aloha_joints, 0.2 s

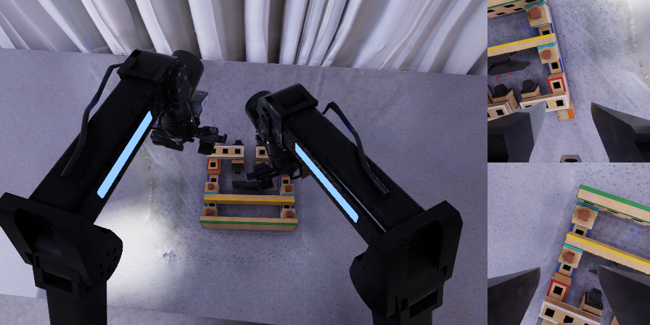R joints 26 130 114 -82 8 9, 376 -91 126, -6 -17 -98, -31 94 -15, 59. L joints -16 132 125 -81 3 -2, 435 124 159, 2 -3 -100, 22 98 -3, 53. Camera 150 -6 709, 42 3 -91, 2 -100 -2
[-0.276, 2.312, 2.175, -1.406, 0.048, -0.043, 0.64, 0.457, 2.276, 1.992, -1.423, 0.148, 0.159, 0.70]

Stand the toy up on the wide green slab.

[-0.303, 2.381, 2.153, -1.357, 0.044, -0.149, 0.62, 0.411, 2.343, 2.013, -1.363, 0.081, 0.227, 0.71]
